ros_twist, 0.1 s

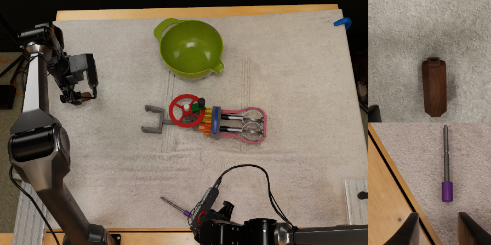R 59 42 60, 29 53 -80, 86 -51 -3, 29. L 435 391 72, 0 0 -100, -97 -23 0, 85. Camera -33 17 968, 37 6 -93, 0 -100 -7

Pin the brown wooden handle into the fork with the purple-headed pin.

right_twist: {linear: {x: -0.003, y: 0.004, z: 0.002}, angular: {x: 0.00, y: 0.00, z: 0.00}}
right_gripper: {position: 0.029}
left_twist: {linear: {x: 0.000, y: 0.000, z: 0.000}, angular: {x: 0.00, y: 0.00, z: 0.00}}
left_gripper: {position: 0.085}
